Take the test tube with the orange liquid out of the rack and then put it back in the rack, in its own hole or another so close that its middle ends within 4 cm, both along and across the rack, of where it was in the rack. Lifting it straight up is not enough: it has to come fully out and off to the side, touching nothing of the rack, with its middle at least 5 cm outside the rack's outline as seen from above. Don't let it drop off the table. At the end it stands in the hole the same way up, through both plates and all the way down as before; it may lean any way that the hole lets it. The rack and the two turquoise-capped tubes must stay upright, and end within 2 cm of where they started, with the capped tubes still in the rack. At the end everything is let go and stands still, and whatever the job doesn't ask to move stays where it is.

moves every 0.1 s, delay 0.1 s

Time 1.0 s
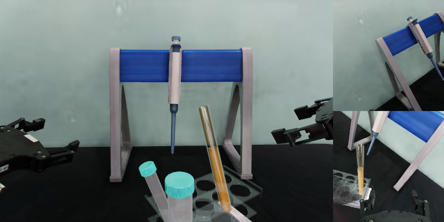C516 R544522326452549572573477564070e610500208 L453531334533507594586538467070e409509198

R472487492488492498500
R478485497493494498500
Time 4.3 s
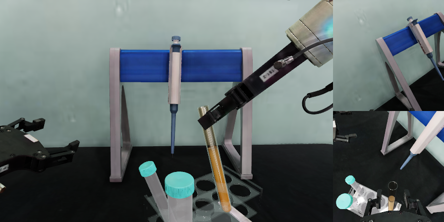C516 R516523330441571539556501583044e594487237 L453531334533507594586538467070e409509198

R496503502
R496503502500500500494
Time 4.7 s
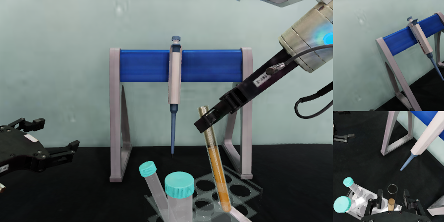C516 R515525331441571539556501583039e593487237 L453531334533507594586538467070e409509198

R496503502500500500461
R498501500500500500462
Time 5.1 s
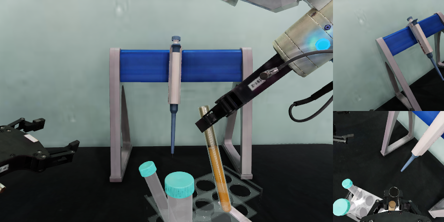C516 R514525331441571539556501583018e592487238 L453531334533507594586538467070e409509198

R498500499500500500483e503496501
R499500499500500500483e503496501
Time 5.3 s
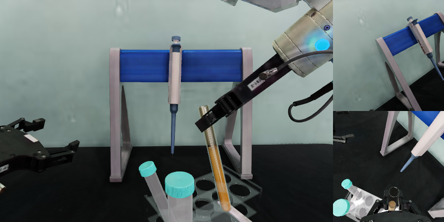C516 R514525331441571540557501582018e592487238 L453531334533507594586538467070e409509198

hold
hold
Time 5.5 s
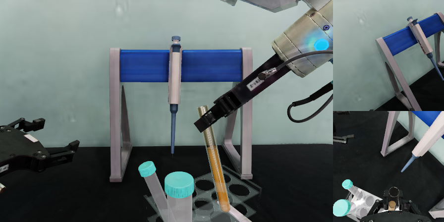C516 R514525331441571539557501582018e593486238 L453531334533507594586538467070e409509198

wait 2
R500494500501500502490
R501488500503500504490
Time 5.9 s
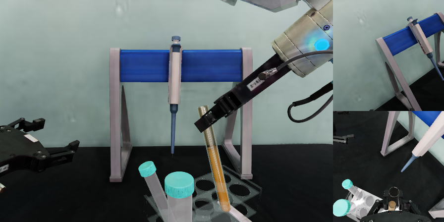C516 R514525331441570540556501583018e593486237 L453531334533507594586538467070e409509198

R504478497506500508490
R506472494507500511490
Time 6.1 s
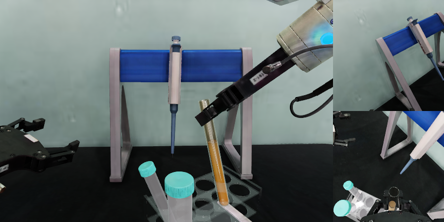C516 R514521331438567542556500583018e595487236 L453531334533507594586538467070e409509198

R511467492508500512490
R513464490508500512490
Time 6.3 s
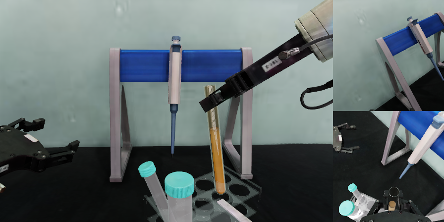C516 R516513330432557546556500583018e600489231 L453531334533507594586538467070e409509198

R517468491506500509490
R518473494504500506490
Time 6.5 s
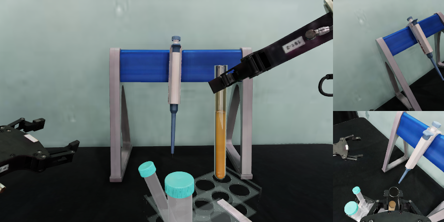C516 R518508328429551548556500583018e603490229 L453531334533507594586538467070e409509198

R526481497502500503490
R533488499
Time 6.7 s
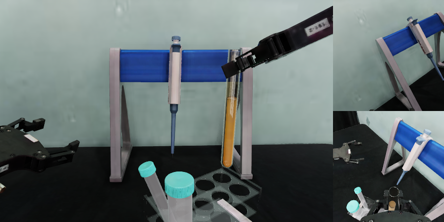C516 R522503327427548549556500583018e606489226 L453531334533507594586538467070e409509198

R536492501
R535495501
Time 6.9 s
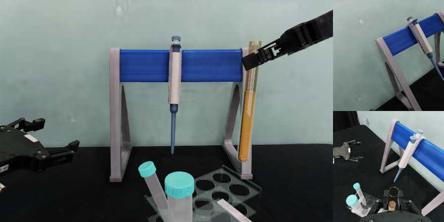C516 R531501327427547549556500583018e610487224 L453531334533507594586538467070e409509198

R532496501
R527497501
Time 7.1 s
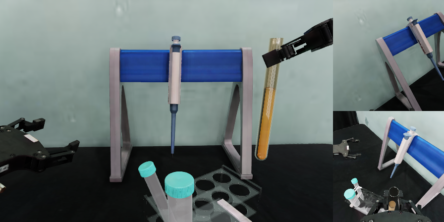C516 R537500327427547549556500583018e613485222 L453531334533507594586538467070e409509198

R521498501
R517498501
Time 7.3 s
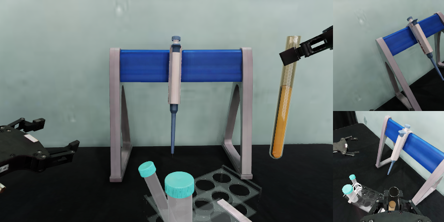C516 R542499327427547549556500583018e615484221 L453531334533507594586538467070e409509198

R510499501
R508498501
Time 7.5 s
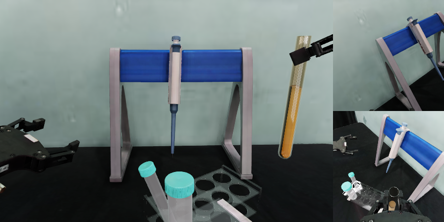C516 R544499327427547549556500583018e615484220 L453531334533507594586538467070e409509198

R508498500
R510498501
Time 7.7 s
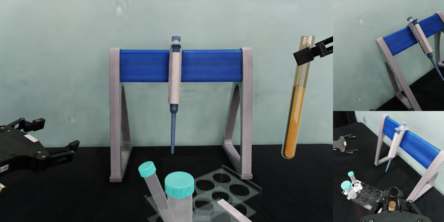C516 R546499327427547549556500583018e616483220 L453531334533507594586538467070e409509198

R509498501
R508498501
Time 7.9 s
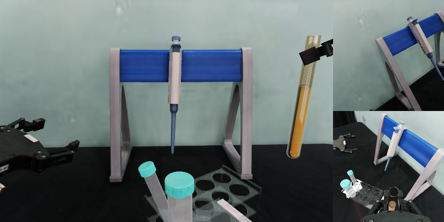C516 R547499327427547549556500583018e617483219 L453531334533507594586538467070e409509198

R508498501
R507498501
